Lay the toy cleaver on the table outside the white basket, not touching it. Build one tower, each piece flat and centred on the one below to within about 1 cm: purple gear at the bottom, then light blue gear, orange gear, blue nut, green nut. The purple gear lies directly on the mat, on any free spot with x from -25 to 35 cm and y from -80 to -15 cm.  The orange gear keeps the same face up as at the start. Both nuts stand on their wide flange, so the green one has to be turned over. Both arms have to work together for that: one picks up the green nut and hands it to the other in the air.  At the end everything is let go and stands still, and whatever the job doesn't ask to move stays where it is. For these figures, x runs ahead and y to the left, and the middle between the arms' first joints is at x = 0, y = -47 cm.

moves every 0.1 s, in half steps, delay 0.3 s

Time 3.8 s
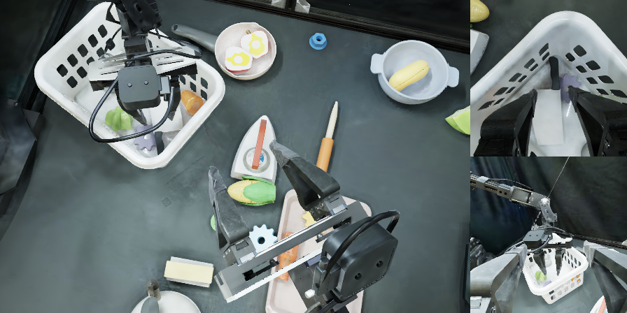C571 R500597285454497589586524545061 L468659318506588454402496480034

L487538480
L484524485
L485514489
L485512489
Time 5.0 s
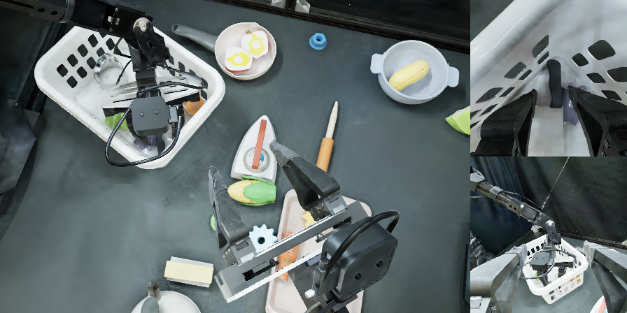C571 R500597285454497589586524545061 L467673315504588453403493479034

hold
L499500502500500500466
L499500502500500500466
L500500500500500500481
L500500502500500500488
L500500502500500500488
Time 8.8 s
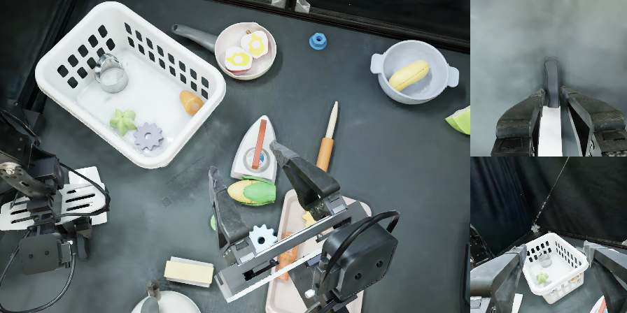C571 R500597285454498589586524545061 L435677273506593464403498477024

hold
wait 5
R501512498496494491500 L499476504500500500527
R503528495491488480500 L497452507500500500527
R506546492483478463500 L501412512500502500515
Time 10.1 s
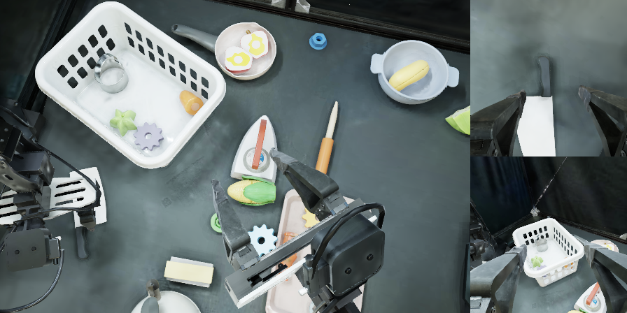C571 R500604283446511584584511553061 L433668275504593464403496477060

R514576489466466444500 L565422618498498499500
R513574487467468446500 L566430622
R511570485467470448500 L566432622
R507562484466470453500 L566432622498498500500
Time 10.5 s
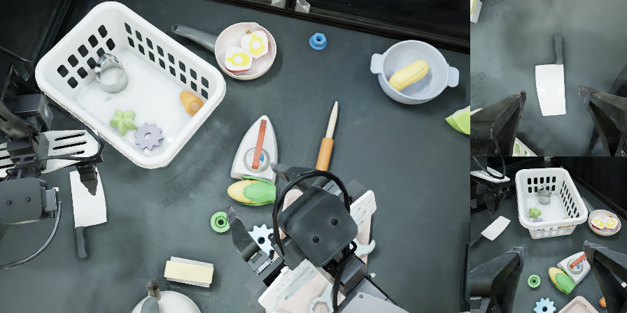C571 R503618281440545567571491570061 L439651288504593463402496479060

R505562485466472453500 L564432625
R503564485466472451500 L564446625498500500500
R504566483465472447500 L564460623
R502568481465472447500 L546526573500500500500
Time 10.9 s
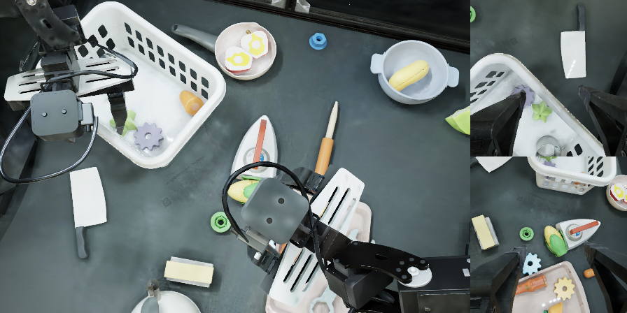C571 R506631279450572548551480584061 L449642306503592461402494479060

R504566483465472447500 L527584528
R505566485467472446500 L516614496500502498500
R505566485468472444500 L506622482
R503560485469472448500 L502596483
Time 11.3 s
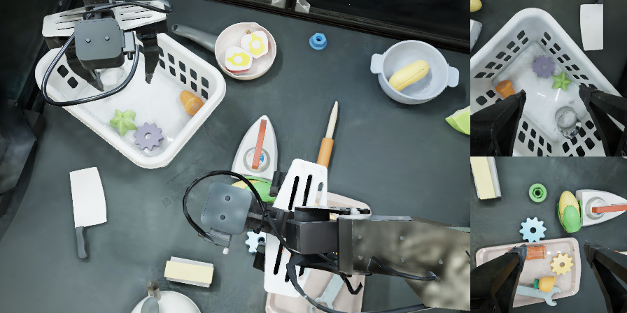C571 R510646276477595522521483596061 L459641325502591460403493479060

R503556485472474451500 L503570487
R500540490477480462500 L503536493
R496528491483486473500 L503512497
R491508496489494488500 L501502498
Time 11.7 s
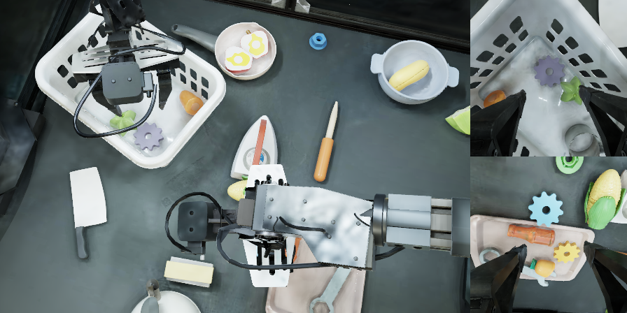C571 R513660273511599503497497600061 L460660323502591459402493480060

R489496498494500499500 L501496498
R487490499497502505500 L501496498
R488490501497502507500 L501496498
R486488501497502507500 L502496500
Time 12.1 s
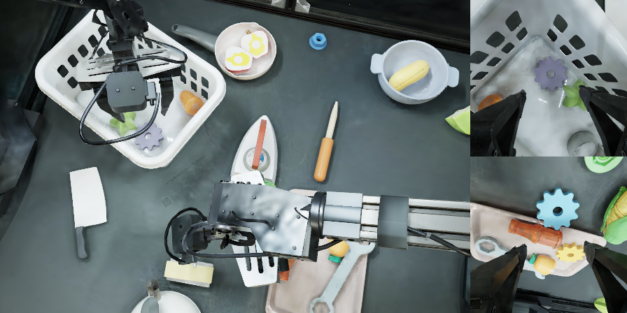C571 R514666272529596497488507599061 L460664323502591459402493479060

R488490501497502505500
R490490502
R494494501
R496496499
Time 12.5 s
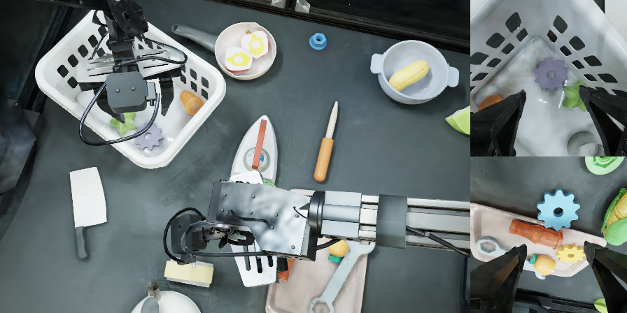C571 R514666272529596496488507599061 L460664323502591459402493480060

hold
hold
hold
hold
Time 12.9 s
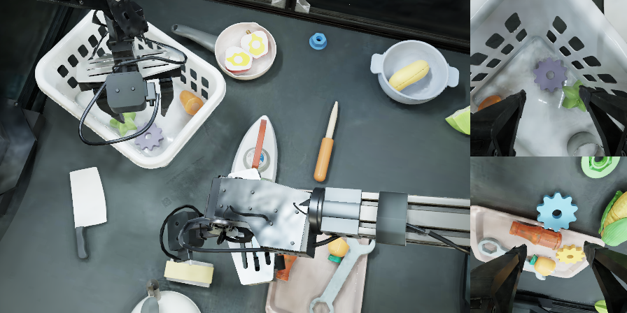C571 R513665272527596496488508599061 L460663322502591459402493480060

L500520498
L499544494498498500500
L495562489
L495568487
L495556489
L493546489
L491530490
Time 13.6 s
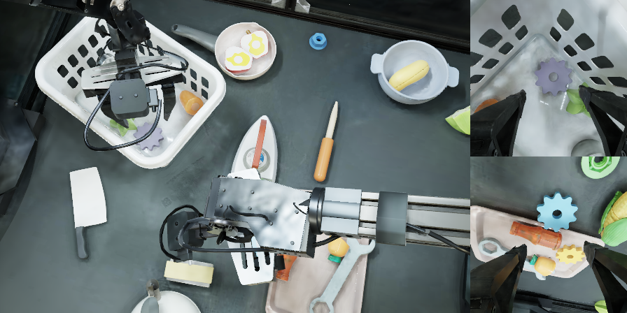C571 R513665272527596495488508599061 L460668322503591459402494479060

L492518494
L493510496
L493510496
L492510494
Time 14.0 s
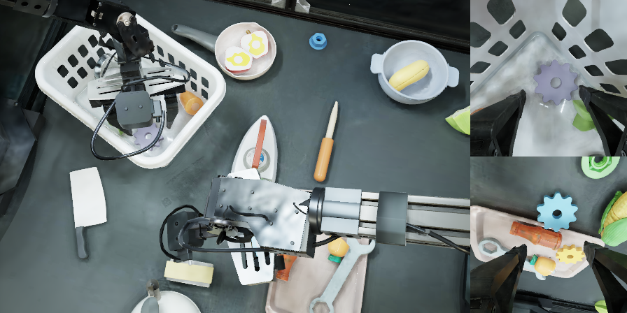C571 R513665272527596495488508599061 L461675321504591459402494479060

L492510494
L495506495
L497504497
hold
hold
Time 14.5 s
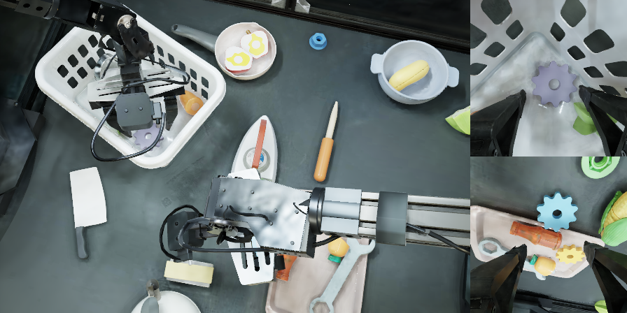C571 R513665272527596495488508599061 L460676321503591459402493479060

L498502500500500502474
L500500500500500500474
L498500500500500500484
L498502500500500502484
L498502500500498502484
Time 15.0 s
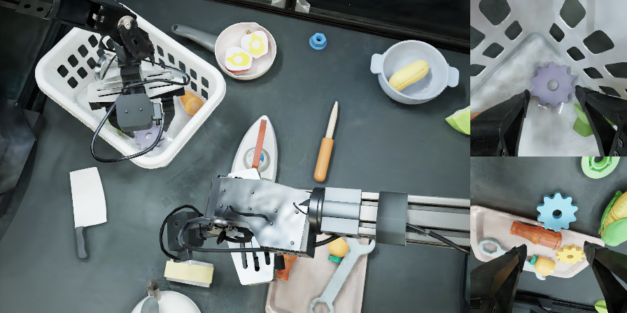C571 R513665272527596495488508599061 L460676320502591458402493479051

L508478498
L518456496
L521410501501498498490
L523370509503496493490
L519346518502494491490
L513336522502492491490
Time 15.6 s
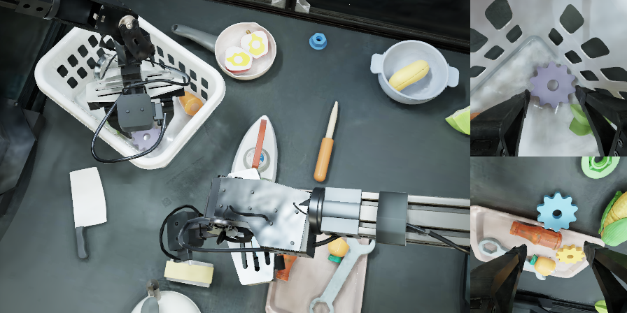C571 R513665272527596495488508599061 L460673319500591458403489478051

L547362534502490491490
L580390545502488491490
L619444550502488491490
L640484553503490493490
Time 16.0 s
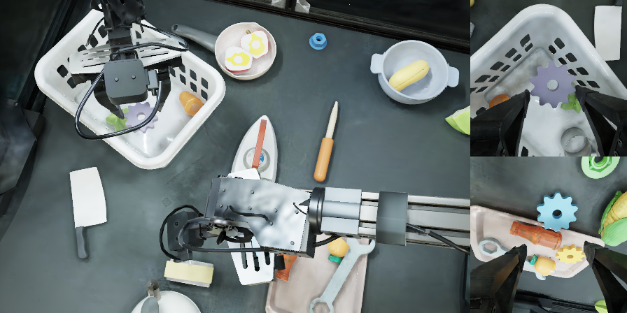C571 R513665272527596495488508599061 L462650321502591458404490475051

L652504552502490491490
L656506551502490491490
L657506547500490492490
L655504548500490492490
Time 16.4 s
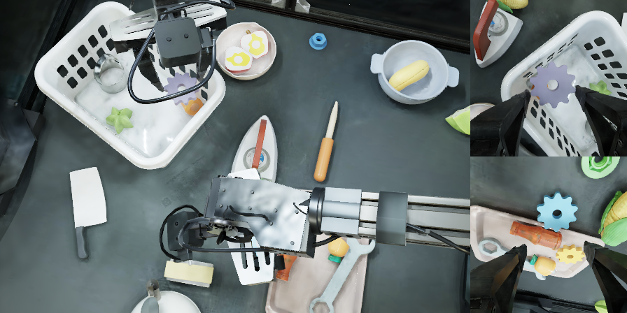C571 R513665272527596495488508599061 L481644329506591459405492469051

R488508501499502502500 L653504546502492489490
R474516504497504505500 L651506547502492489490
R478534503 L612546529502492489490
R493550506 L572582510502490489490
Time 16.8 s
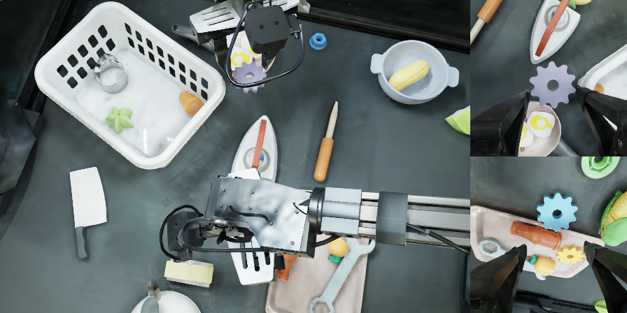C571 R512665272527596495488508599061 L507650337508591459407492463051

R503558505 L543592500502490489490
R512564505 L530588495502492489490
R515558503 L516564496502496491490
R515548501 L513540501502498491490
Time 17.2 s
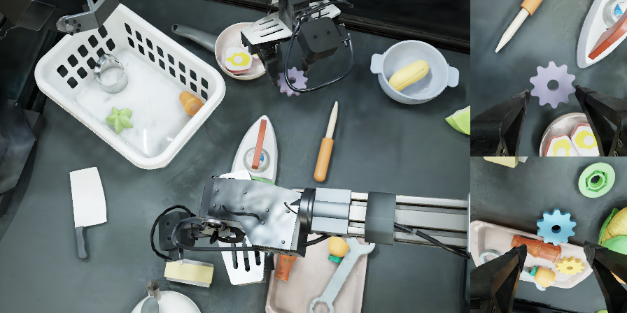C571 R509667272523597494489508599061 L522662341511591459409492459051

R513534503 L511508502502500491490
R513524503 L511494502501500494490
R515520501 L509494502
R513518503499502494500 L509492502
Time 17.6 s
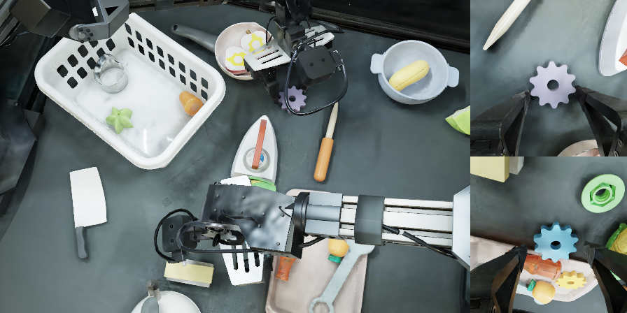C571 R508675272523597494489508599061 L525678340514590460410494456051

R513516503 L509494502
R513518503 L509494502
R511514504 L509494502
R507506503 L509494502
R502502501 L509494502
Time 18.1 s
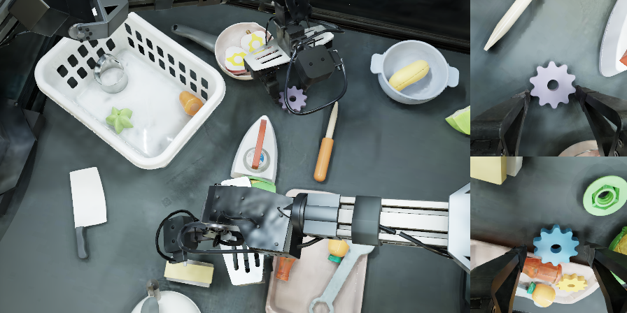C571 R509676272524597494489509599061 L525678340515590460410495456051

L509494502
L509494502
L509494502
L509494502
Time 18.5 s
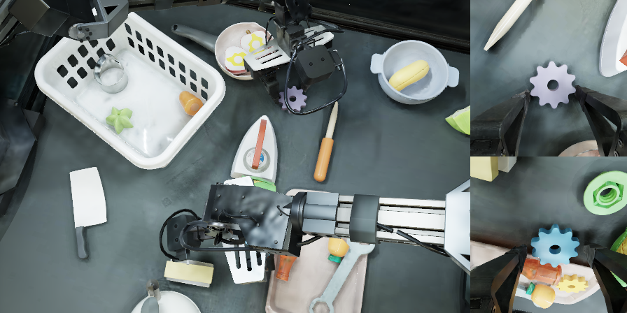C571 R510677272525597494490509599061 L525678340515590460410495456051

L509494502503500495514
L509494502503500495511
L509492502503500495508
L504492501
L502492501
L502494501
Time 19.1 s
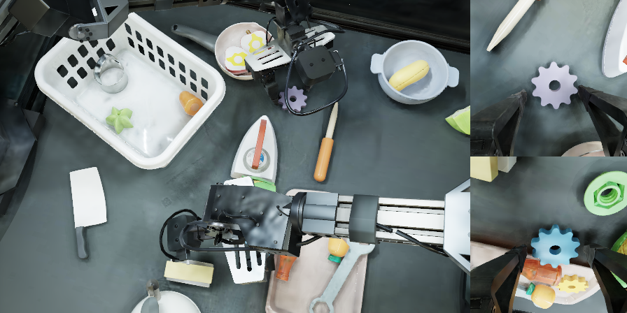C571 R510678272525597494490509599061 L525678340516590460410496456059

L501468506
L500444508
L498398517499482494500
L500356525499464488500
R500498500500500502473 L474332521500444482500
R500498500500500502473 L443336511499434478500
R498474500500500500485 L411366496499432478500
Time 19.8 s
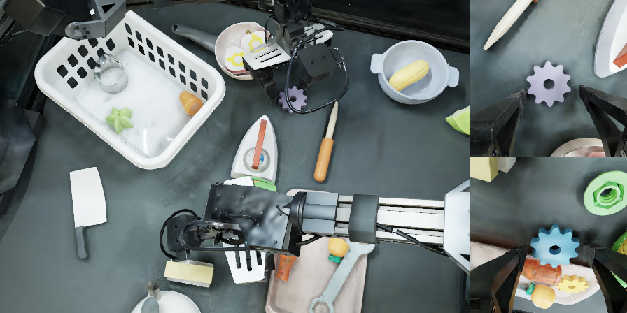C571 R510678272525597494490509599061 L524673340515590460413493452060

R496448501500500500487 L389394481497434478500
R496408526503510503487 L376416472497436480500
R496380552506520507487 L372424471498436482500
R511398598509540510490 L373430468498436482500
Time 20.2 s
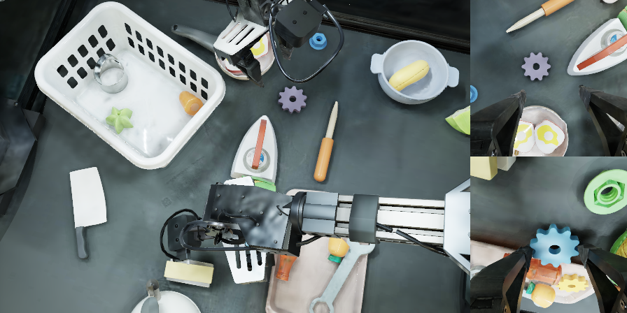C571 R511677272526596493490509599049 L512653339535588469436498423060

R523426630511554512490 L372434464498438482500
R531452649511562514490 L374438464498442484500
R534460654511564514490 L375442466500444484500
R532464653514562515490 L391450472501452485500
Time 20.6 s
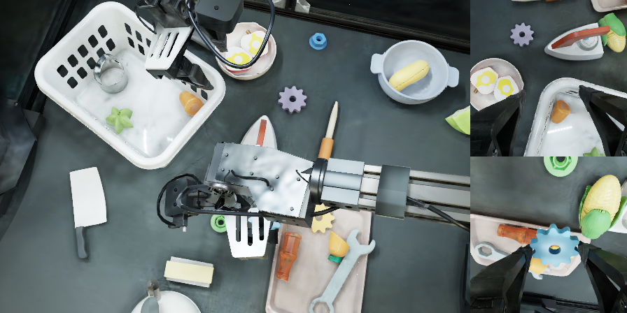C571 R512662282523597492505507600049 L489642334551584485473500404060

R531464649513562513490 L407458479504460489500
R529474649514564515490 L431470488502470491500
R531488647514568515490 L451478493503480495500
R524534620513570513490 L475486500503490497500
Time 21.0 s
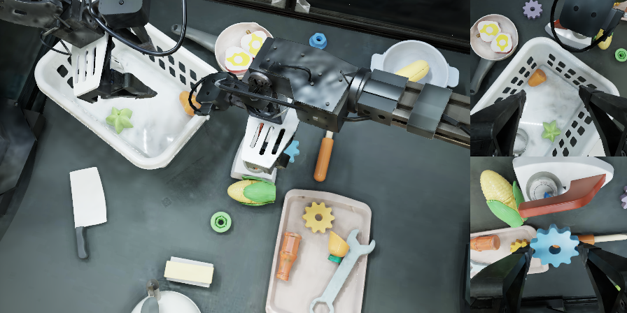C571 R519657309514599491542502591049 L467633327559580503508498400060

R517568590513568511490 L492492502
R503576549511552510490 L501496504
R500576516508536506490 L503496505
R496548501503518503490 L503496503
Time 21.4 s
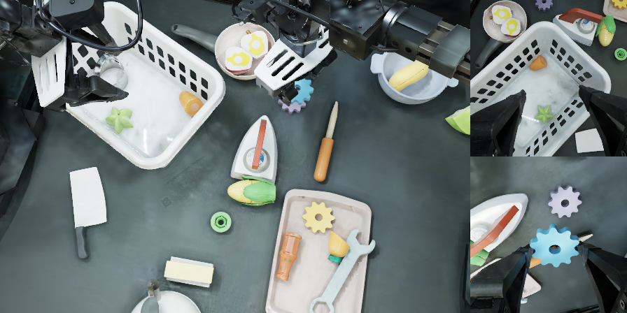C571 R524658333504600496576500564049 L459630325560579511519499402060

R499524496500506502490 L503496503
R499508496 L503496503
R499506496 L503496503
R499504496 L503496503
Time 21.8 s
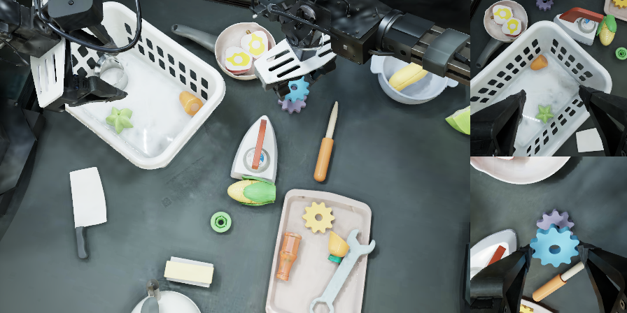C571 R524668337499600500588501548049 L459630325560579511519499402060

R499504496 L502496501
R499502496 L502496500
hold
L502496501
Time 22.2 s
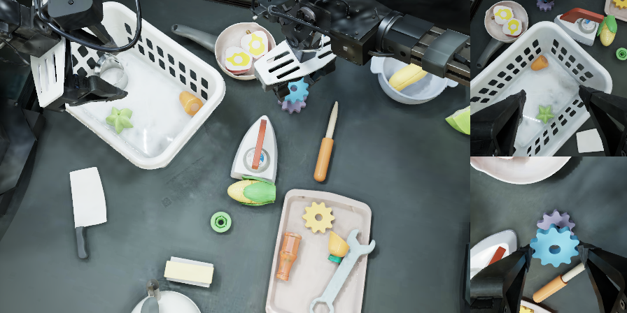C571 R524668337499600500588501547049 L459630325560579512519500402060

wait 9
R502512501496510501490
R505522505492520502490
R505528503494516501490
R506528509498510500490
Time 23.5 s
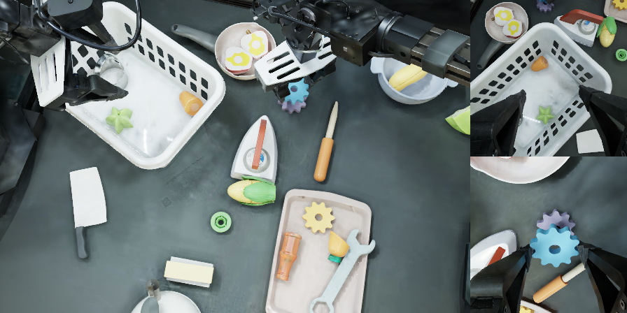C571 R524669337499600499589501546049 L459629325561579512519500402060

R506526509
R503522505
R505518505
R505516505
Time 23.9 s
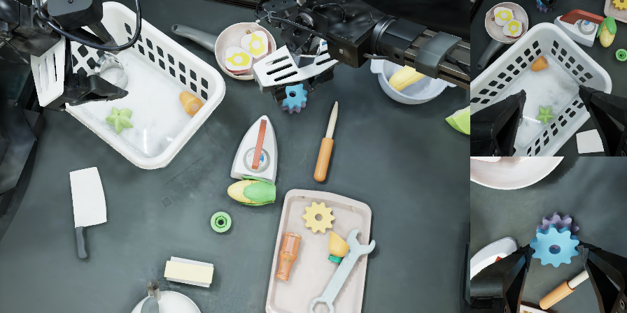C571 R524673336499600497592503540049 L459629325561578512519500402060

R505508505
R505504505
R503500505
R503502505
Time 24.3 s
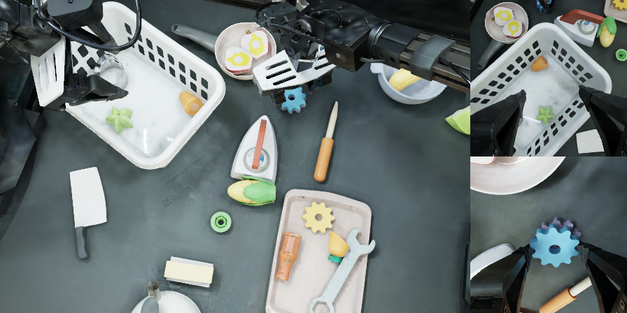C571 R524676336499600497592503539049 L459629325561578512519500402060

R503502505
R503502505
R505500505
R503500503
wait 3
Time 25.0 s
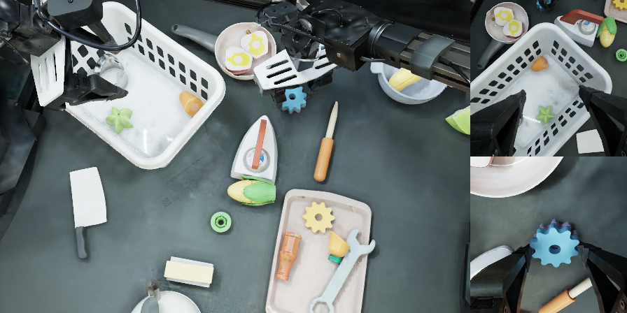C571 R525677337499600497592503539049 L459629325561578512520500402060

R498498499500498500514
R500498500500498500513
R500498500500498500510
hold
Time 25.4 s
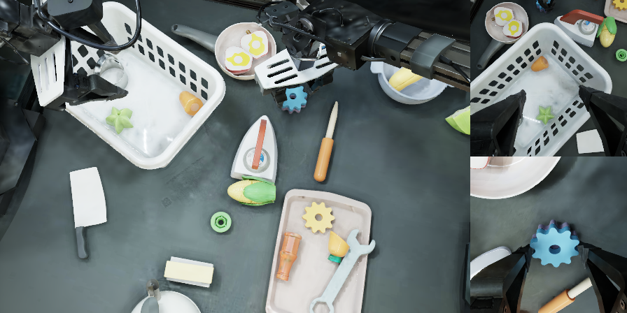C571 R525677337499600497592503538050 L459629325561578512520500402060

hold
hold
hold
R498472500
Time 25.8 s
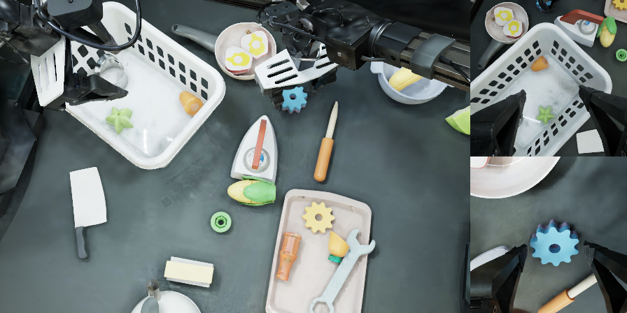C571 R525677337499600496592503539061 L459629325561578512520500402060

R500446500
R503426469502504501500
R504414439505506505500
R513446390505506503500
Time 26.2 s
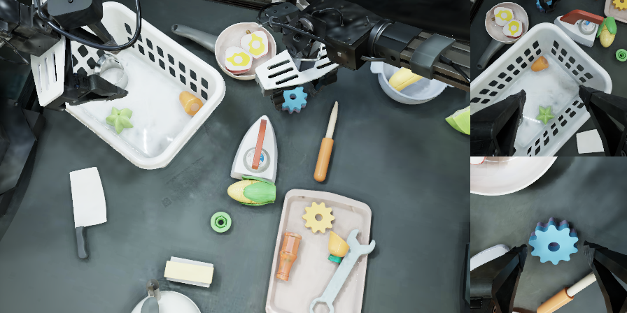C571 R526676336500600495592502539061 L459629325561578512520500402060

R519476356504506499500
R522494343
R526500340504504499500
R528502348502506500500
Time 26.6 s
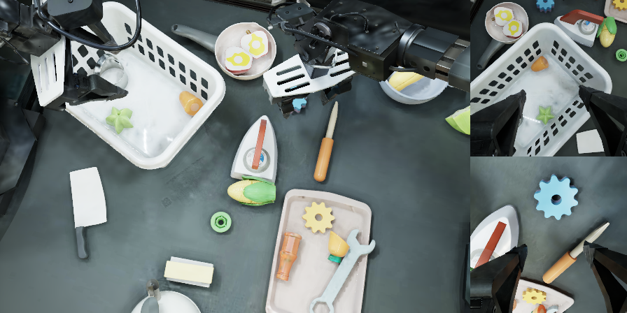C571 R528665324499600497594502535061 L459629325561578512520500402060

R527504354502506500500
R524504385
R519504413
R514506456
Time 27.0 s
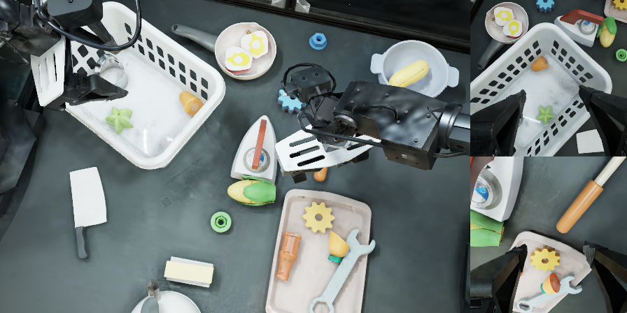C571 R532664297500600498595501531061 L459629325561578512520500402060

R508506482
R505504497
R503504497
R501504498
